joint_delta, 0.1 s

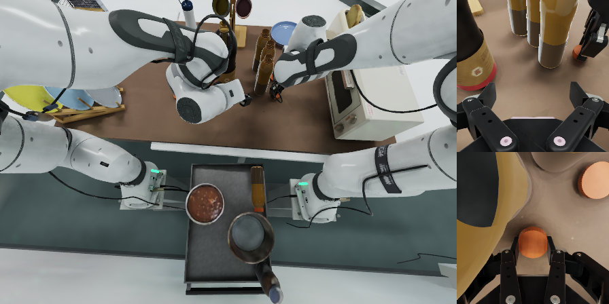R joints -5 -1 28 -144 4 146 -22, 424 -205 26, 2 6 -100, 71 -71 -3, 41. L joints -23 -12 -34 -145 105 166 -126, 341 -20 135, 70 -37 -61, -47 -88 -1, 88. Camera -119 -9 702, 32 2 -95, 7 -100 0

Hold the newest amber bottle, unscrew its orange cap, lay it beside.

R495520508510485508515460 L499511498506508496490499
